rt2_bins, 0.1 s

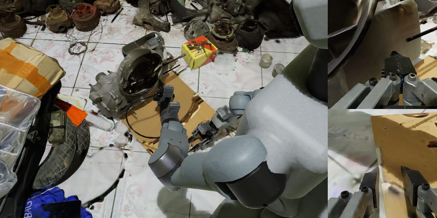R 307 -10 11, 21 80 -56, 98 -21 7, 30. L 591 -118 122, 83 -54 -15, -56 -79 -26, 0. Camera -45 481 1321, 37 -36 -86, -70 -71 0

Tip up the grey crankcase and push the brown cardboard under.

0 133 128 128 128 128 126 179 128 128 128 129 128 128 255
